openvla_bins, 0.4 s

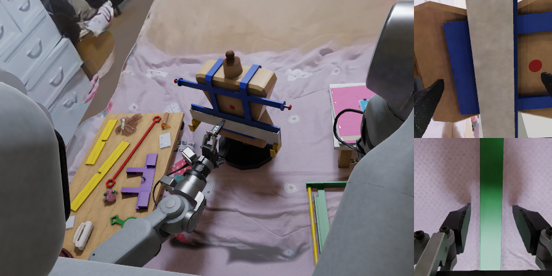R 411 270 789, 18 82 54, -97 5 23, 47. L 61 -20 956, 51 -72 47, -20 -63 -75, 95. Camera 860, -22 -64 -74

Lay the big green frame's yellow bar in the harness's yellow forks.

129 128 129 129 129 129 0 93 134 141 137 105 160 241
